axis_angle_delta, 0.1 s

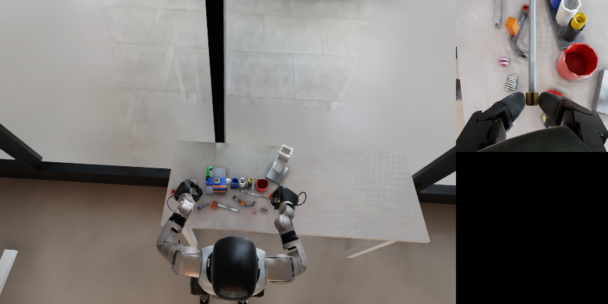R 317 -172 78, 11 47 -88, 98 -19 2, 15, tips -11 72 126, -11 96 124, -47 42 59. L 344 172 58, 28 -64 -72, 82 54 -17, 29, tips 7 66 124, 8 102 131, 45 42 56. Camera -99 14 1254, 48 3 -88, 6 -100 1

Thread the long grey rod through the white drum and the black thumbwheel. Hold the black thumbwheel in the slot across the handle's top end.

right position: 2.9 1.5 1.2; rotation: 0.02 0.06 1.00 6.3; gripper: 0.1; index: 0.0 0.0 0.0
left position: -0.1 -0.1 1.6; rotation: -0.91 0.19 0.38 8.1; gripper: 1.4; index: 0.0 0.0 0.0
